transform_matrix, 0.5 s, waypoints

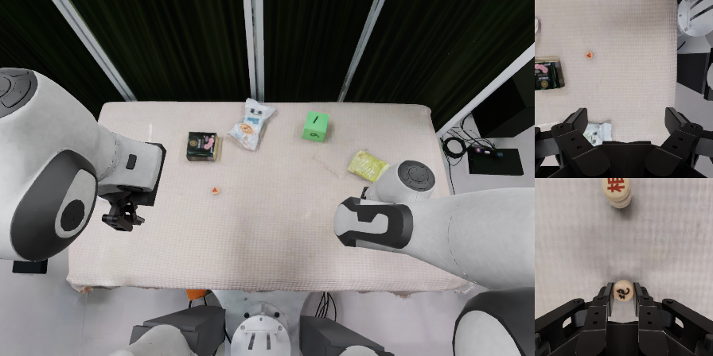R 409 -261 26, 0 0 -100, -100 -5 1, 22. L 330 253 317, 1 0 -100, -100 0 -1, 85. Camera 192 1 853, 35 3 -94, 9 -100 0
right matrix: 0.048 -0.999 -0.005 0.409 -0.999 -0.048 -0.004 -0.261 0.004 0.005 -1.000 0.026; gripper: 0.022
left matrix: -0.001 -1.000 0.011 0.330 -1.000 0.001 0.002 0.253 -0.002 -0.011 -1.000 0.317; gripper: 0.085

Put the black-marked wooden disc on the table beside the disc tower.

right matrix: 0.043 -0.999 -0.004 0.407 -0.999 -0.043 -0.002 -0.261 0.002 0.004 -1.000 0.026; gripper: 0.012
